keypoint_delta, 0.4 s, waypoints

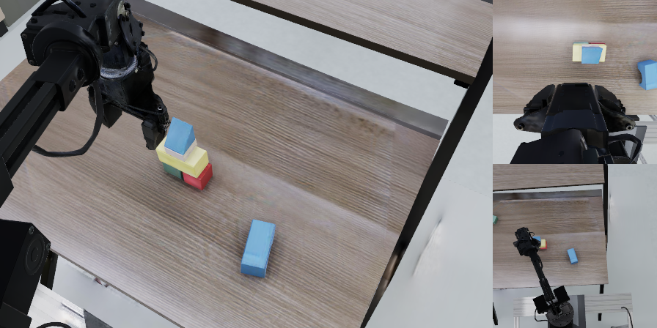R -127 446 334, -1 100 0, 87 0 -48, 55. Camera 592, 0 85 53, 100 0 0

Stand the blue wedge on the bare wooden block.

R481496490496500499503499493
